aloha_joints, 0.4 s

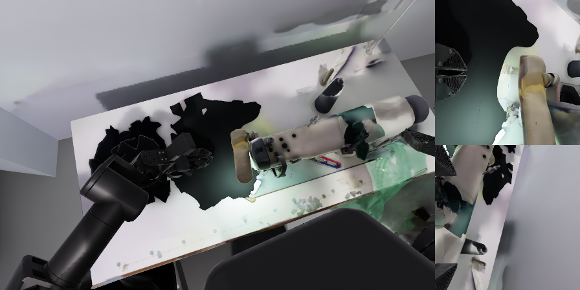R joints 33 -23 -78 -154 -18 74 80, 261 -430 323, 73 33 -59, 39 -92 -4, 108. L joints -25 42 -50 -113 13 38 -43, 378 11 54, 9 -71 -69, -99 -13 -1, 9. Camera 157 47 823, 31 -10 -95, -30 -95 0
[-0.436, 0.740, -0.868, -1.968, 0.225, 0.666, -0.746, 0.08, 0.576, -0.393, -1.357, -2.681, -0.322, 1.288, 1.389, 1.00]

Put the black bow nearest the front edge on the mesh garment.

[-0.400, 0.734, -0.888, -1.930, 0.203, 0.611, -0.719, 0.28, 0.576, -0.393, -1.357, -2.681, -0.322, 1.288, 1.389, 1.00]
